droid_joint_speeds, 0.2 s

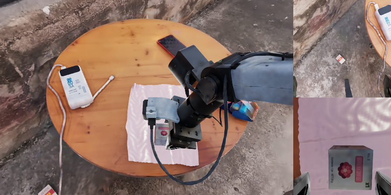R joints 28 89 50 -40 -16 -53, 232 -133 53, 2 33 -94, 99 -12 -2, 72. L joints 12 76 98 -84 6 12, 272 348 319, 47 -2 -88, -3 -100 0, 98. Camera 6 -31 529, 58 -9 -81, -10 -99 5

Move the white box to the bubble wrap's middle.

[0.02, 0.08, -0.06, 0.14, 0.00, 0.02, 0.26, 0.00, 0.00, 0.00, 0.00, 0.00, 0.00, 0.00]
